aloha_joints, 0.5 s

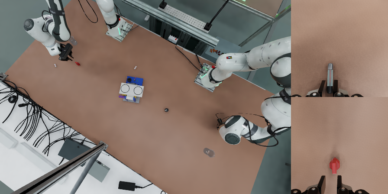R joints -31 5 20 -137 -3 143 -107, 489 -629 115, 0 -1 -100, 99 13 -1, 22. L joints 30 18 0 -142 41 140 -151, 307 790 15, -40 31 -86, 61 79 0, 16. Camera 594 201 971, -16 -10 -98, -51 86 -1
[0.516, 0.312, 0.002, -2.484, 0.723, 2.439, -2.627, 0.18, -0.545, 0.090, 0.350, -2.396, -0.055, 2.501, -1.861, 0.25]

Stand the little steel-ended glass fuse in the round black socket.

[0.519, 0.275, -0.006, -2.492, 0.701, 2.417, -2.602, 0.00, -0.545, 0.089, 0.350, -2.396, -0.055, 2.501, -1.861, 0.24]
